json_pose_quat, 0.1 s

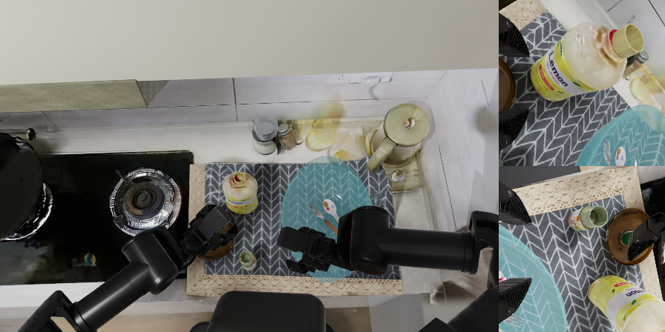R 310 -96 155, 26 34 -90, 93 -34 14, 64. L 407 98 130, 56 -38 -74, -71 -68 -19, 62. Camera 52 13 1381, 38 1 -92, -3 -100 -2
{"right": {"position": [0.310, -0.096, 0.155], "rotation": [0.065, -0.791, -0.571, -0.210], "gripper": 0.064}, "left": {"position": [0.407, 0.098, 0.130], "rotation": [0.054, 0.843, -0.399, 0.356], "gripper": 0.062}}

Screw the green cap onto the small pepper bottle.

{"right": {"position": [0.289, -0.075, 0.154], "rotation": [0.088, -0.816, -0.510, -0.257]}, "left": {"position": [0.407, 0.105, 0.129], "rotation": [0.042, 0.829, -0.467, 0.306]}}
